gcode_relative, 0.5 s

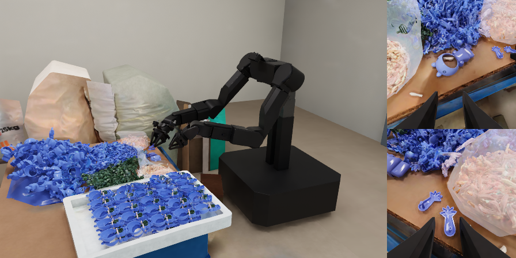R 665 -130 42, 71 40 -58, 51 -86 3, 32. L 617 69 101, 72 -28 -64, -35 -94 1, 32. Camera 1088 1679 811, -33 -88 -34, -94 35 0

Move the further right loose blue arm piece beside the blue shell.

T1 G91 G1 X0.9 Y-0.7 Z0.8 A-0.2 B0.1 C0.2 S7.5
T2 G91 G1 X0.1 Y0.2 Z-0.4 A-0.6 B0.1 C-0.3 S31.9
